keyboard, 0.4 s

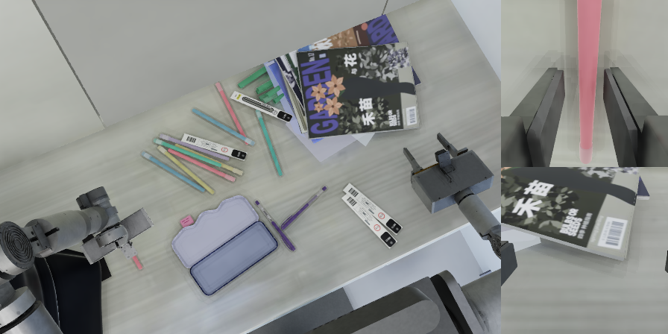R 400 1459 516, -37 38 85, 92 -1 40, 80. L -295 1516 320, -13 97 21, -84 1 -54, 19. Camera 1535, 0 95 30, 100 0 0

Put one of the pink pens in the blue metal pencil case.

L> a1 f1 w2 x16
